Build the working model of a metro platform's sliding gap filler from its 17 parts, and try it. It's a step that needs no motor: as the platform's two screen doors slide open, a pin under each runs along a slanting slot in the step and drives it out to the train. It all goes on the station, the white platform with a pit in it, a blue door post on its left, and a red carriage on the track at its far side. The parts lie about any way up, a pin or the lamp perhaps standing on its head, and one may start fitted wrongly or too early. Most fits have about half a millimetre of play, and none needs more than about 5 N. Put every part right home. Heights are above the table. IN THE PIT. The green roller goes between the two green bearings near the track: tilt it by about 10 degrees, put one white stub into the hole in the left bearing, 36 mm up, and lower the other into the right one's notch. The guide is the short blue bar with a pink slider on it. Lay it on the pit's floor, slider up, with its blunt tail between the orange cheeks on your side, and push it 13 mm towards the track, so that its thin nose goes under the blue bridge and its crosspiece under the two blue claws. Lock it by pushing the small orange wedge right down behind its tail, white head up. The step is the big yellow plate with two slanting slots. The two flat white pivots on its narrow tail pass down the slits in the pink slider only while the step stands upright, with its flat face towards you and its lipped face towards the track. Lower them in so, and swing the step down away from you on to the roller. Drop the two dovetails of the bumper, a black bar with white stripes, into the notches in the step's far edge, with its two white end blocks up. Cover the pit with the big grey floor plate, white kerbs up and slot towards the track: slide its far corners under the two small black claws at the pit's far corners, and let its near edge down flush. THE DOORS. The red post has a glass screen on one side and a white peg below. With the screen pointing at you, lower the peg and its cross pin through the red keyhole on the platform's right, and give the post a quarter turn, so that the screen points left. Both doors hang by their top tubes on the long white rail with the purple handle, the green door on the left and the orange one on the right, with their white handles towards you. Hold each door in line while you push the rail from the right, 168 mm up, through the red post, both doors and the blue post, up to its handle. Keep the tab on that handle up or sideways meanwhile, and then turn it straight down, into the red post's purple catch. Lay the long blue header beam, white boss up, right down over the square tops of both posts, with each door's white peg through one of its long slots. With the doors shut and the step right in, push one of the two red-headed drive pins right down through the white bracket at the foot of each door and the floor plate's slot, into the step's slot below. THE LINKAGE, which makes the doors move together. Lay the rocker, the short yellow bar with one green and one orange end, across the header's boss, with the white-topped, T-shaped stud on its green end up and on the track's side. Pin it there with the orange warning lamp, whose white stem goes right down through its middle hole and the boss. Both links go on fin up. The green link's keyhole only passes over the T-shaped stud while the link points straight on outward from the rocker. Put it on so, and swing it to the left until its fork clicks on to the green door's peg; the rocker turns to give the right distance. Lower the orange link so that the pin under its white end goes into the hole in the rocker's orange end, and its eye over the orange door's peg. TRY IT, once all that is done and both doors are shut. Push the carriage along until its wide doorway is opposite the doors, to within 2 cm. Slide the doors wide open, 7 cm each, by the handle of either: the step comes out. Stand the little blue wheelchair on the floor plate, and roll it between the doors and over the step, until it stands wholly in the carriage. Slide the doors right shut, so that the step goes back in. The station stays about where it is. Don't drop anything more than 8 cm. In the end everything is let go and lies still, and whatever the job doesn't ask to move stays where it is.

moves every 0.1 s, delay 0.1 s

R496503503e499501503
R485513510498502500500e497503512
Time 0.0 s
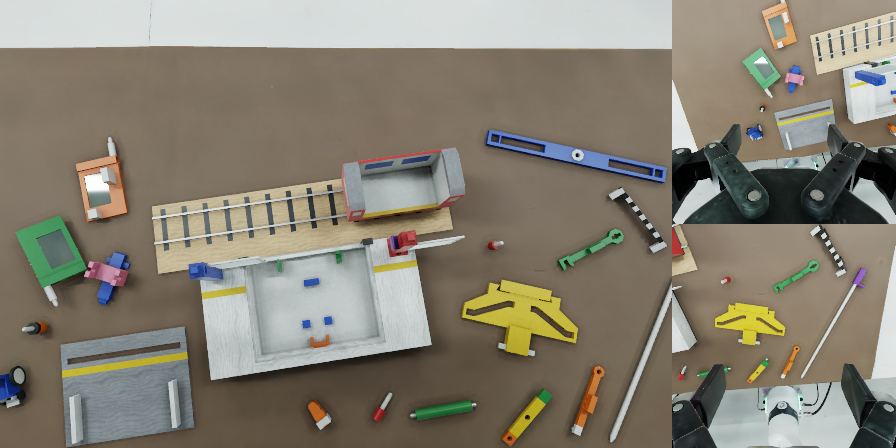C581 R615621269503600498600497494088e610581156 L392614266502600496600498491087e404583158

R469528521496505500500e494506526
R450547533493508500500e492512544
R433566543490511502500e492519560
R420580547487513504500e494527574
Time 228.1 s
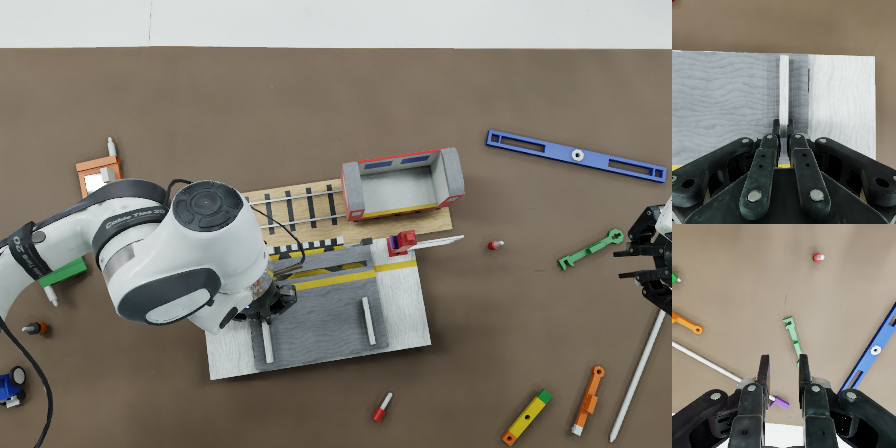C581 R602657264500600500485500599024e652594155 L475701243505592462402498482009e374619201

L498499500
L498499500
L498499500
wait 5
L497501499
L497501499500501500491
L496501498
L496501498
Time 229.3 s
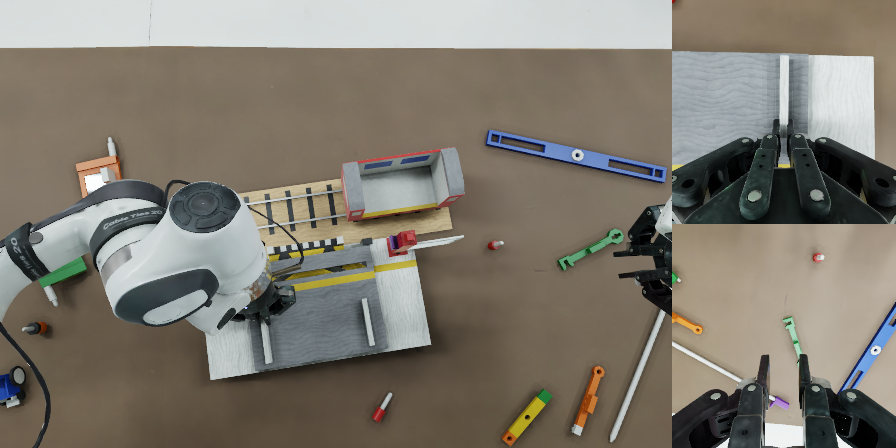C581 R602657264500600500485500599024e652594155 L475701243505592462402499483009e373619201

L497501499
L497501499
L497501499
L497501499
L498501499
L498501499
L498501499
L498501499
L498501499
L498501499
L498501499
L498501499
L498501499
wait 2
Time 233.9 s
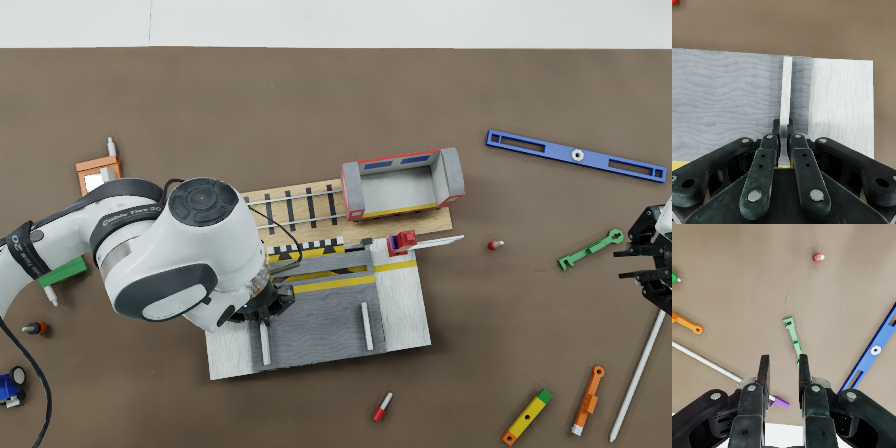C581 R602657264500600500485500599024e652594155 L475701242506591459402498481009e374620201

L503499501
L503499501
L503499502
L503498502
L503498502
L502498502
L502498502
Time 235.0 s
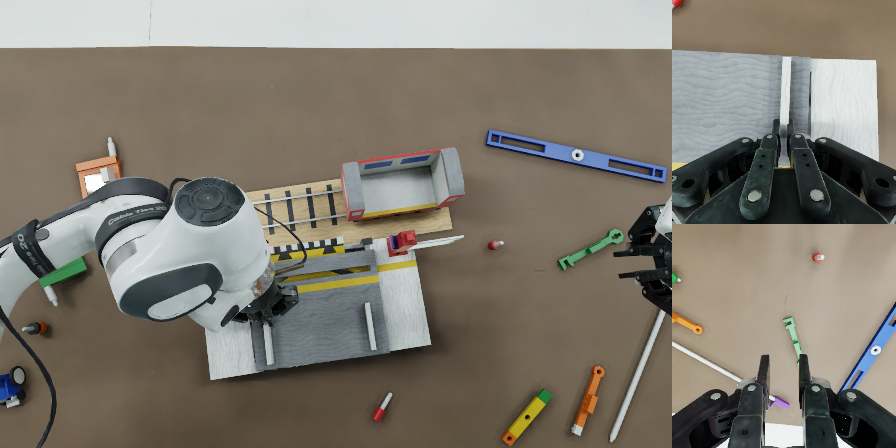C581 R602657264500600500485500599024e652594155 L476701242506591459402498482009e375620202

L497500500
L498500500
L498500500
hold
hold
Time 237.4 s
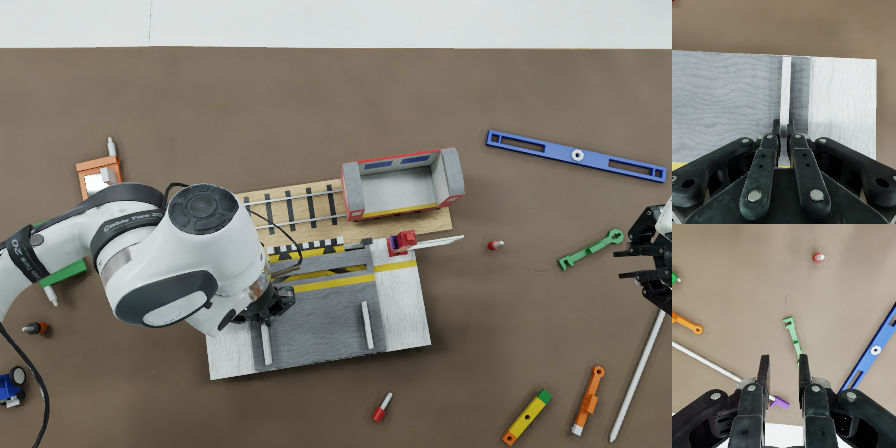C581 R602657264500600500485500599024e652594155 L475702242506592462402498480009e373619201

hold
L500502500501500503491
hold
hold
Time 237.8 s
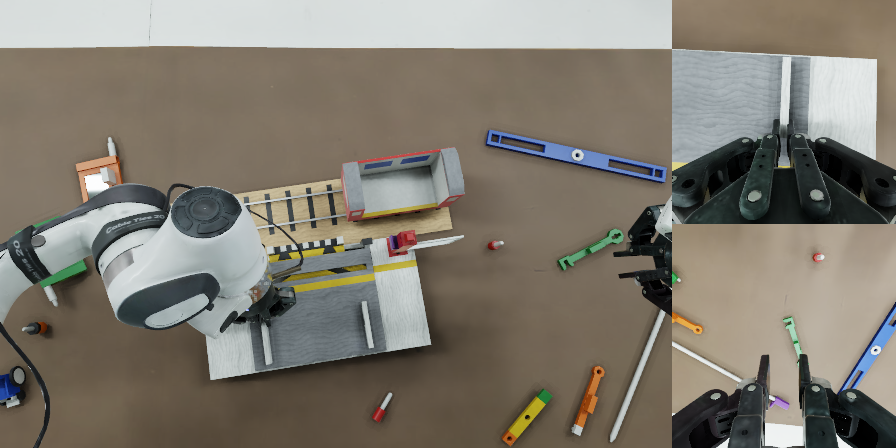C581 R602657264500600500485500599024e652594155 L475702242505593462402497480009e374618201

hold
hold
hold
hold
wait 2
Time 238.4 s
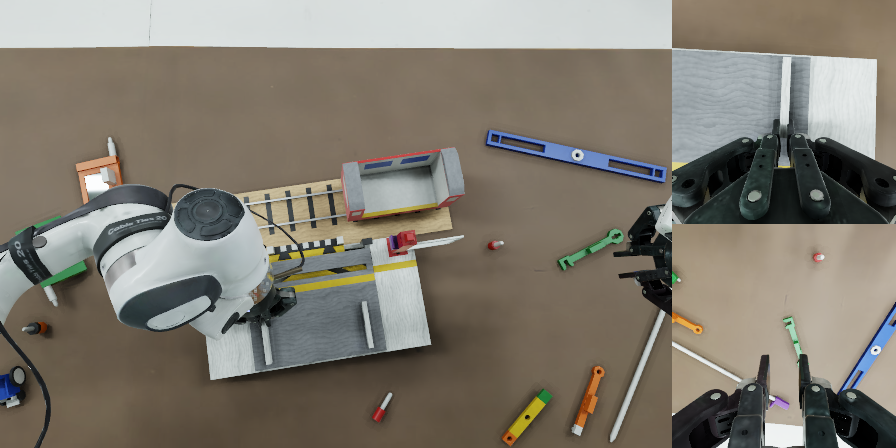C581 R602657264500600500485500599024e652594155 L475702242504593463402496480009e374618200

hold
hold
hold
hold
hold
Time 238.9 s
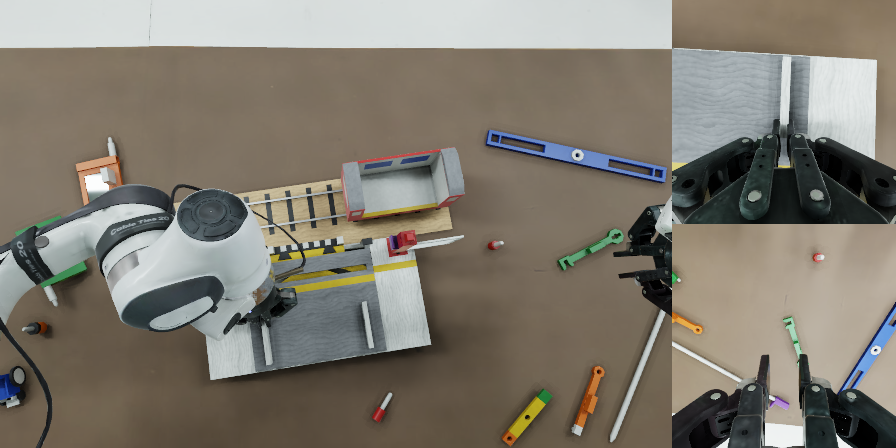C581 R602657264500600500484500599024e652594155 L475703242503593463402495480009e375618201

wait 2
L500501502
L499501503500499499491
L499501505
L499501507
L499501509
L499501511
L499502512
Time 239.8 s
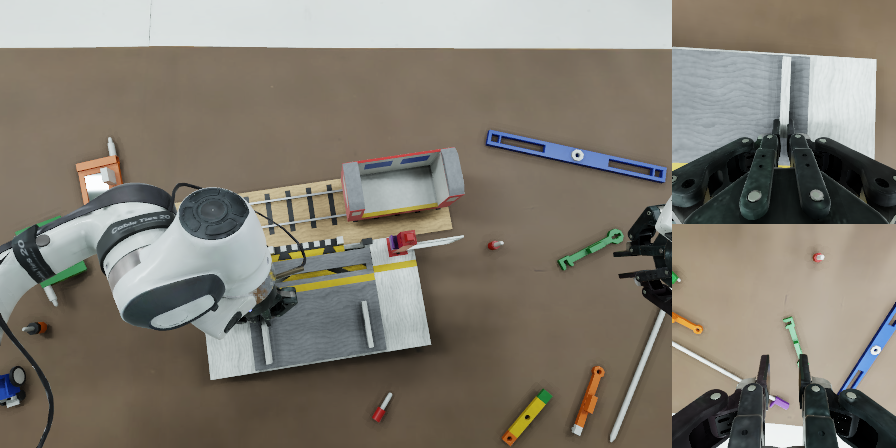C581 R602657264500600500484500599024e652594155 L475703242503593463402495480009e375618201

L499502512
L499502512
L499502512
L499502511
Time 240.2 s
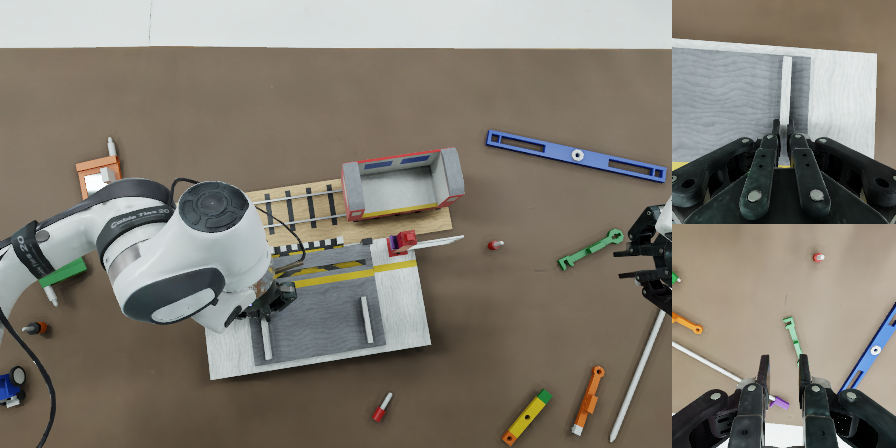C581 R602657264500600500484500599024e652594155 L475703244503593463402494479009e376618201

L500502509
L500502507
L500501505
L500501505
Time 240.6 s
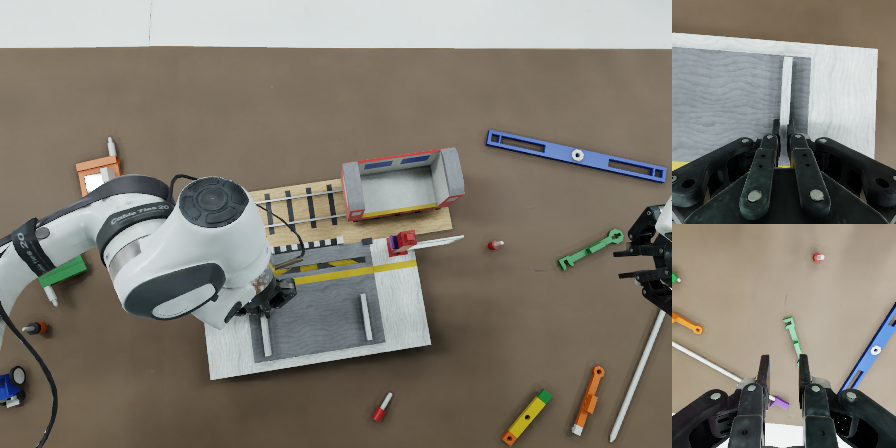C581 R602657264500600500484500599024e652594155 L475703245502593463402494479009e376618202

L500501505
L500501505
L500501505
L500501505
L500500505
L500500505
L500500505
L500500505
L500500505
L500500505
L500501505
L500502504501500499491
L500502504502500500491
L500503503
L500504502503500500491
L500504502504500501491
L500504502504500501491
L500504502504500501491
L500504502504500501491
L500504502504500501491
L500504502504500501491
L500504502504500501491
L500504502504500501491
L500504502504500501491
L500504502504500501491
L500504502504500501491
L500504502504500501491
L500504502504500501491
L500504502504500501491
L500502501502500500491
L500500500500500500491
L500500500500500500514
L500500500500500500511
L500500500500500500511
L500500500
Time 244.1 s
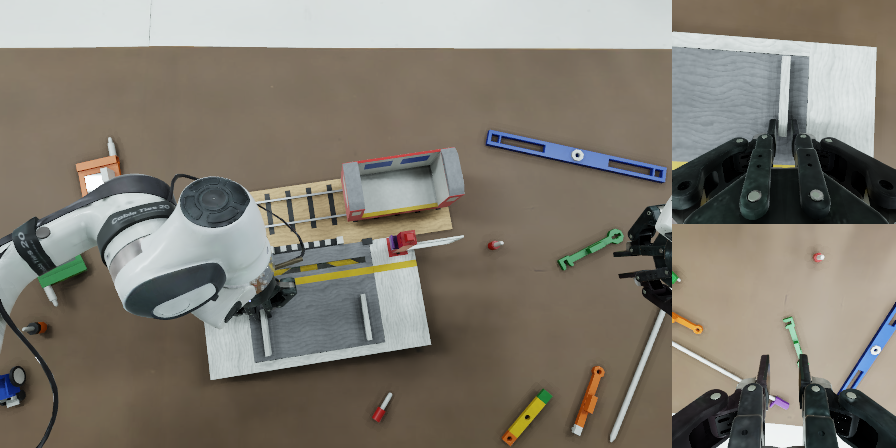C581 R602657264500600500484500599024e652594155 L474703246502593463402494479019e376618202

L500500500
hold
hold
hold
L501500498
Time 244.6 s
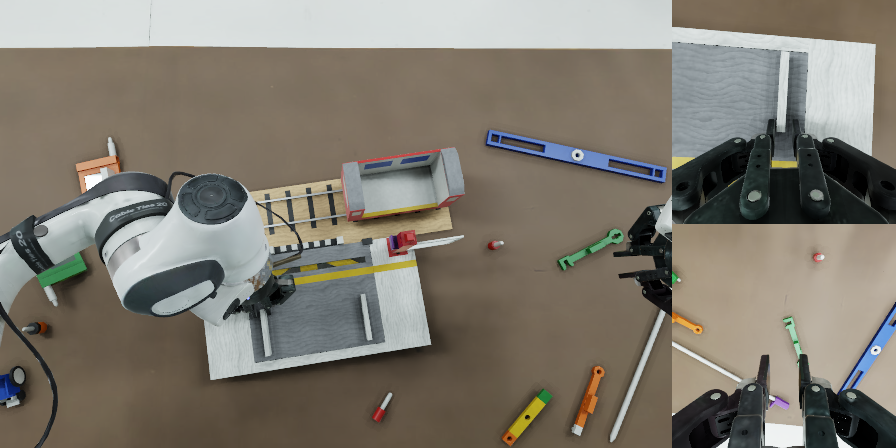C581 R602657264500600500484500599024e653594155 L474703247502593463402494479020e376618202

L501500498
Re511509506 L501500498
Re521518512 L501500498
Re531527518 L501500498
R497500498e539536522 L501500498
R496501498500500505500e544543525 L501500498
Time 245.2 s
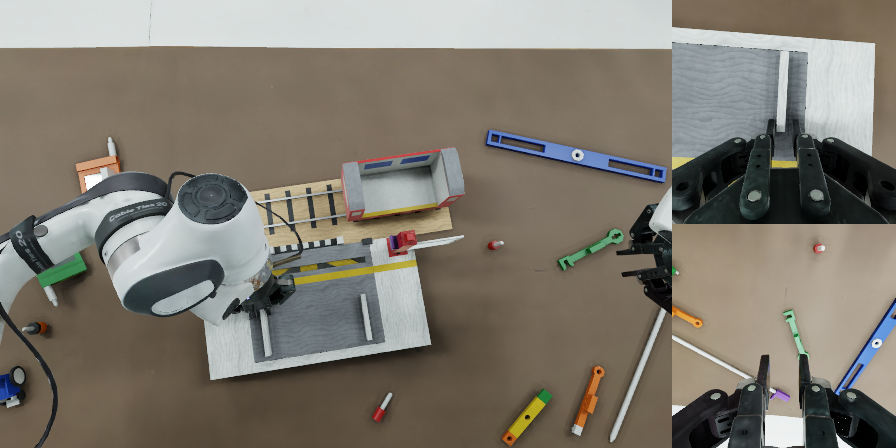C581 R603656264505600500485501599024e656598159 L474703247502593463402494479020e376618202

R497501498500500506500e544547526 L501500498
R498501498500499505500e539548527 L501500498
R498500499500499504500e532546527 L501500498
R498497499e523540526 L501500498
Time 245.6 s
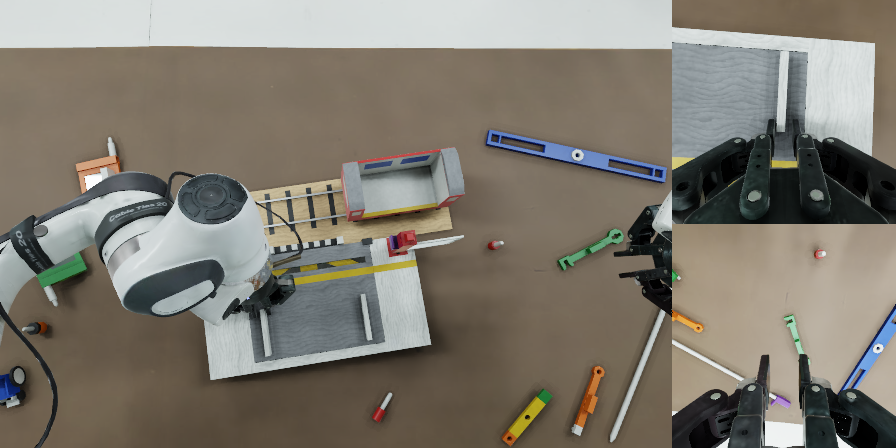C581 R602658264500600499485501599024e665608165 L474703247502593463402494479020e376618202

R499494499 L501500498
R500492500 L501500498
R503493500502501496500 L501500498
R505495500501501495500 L501500498
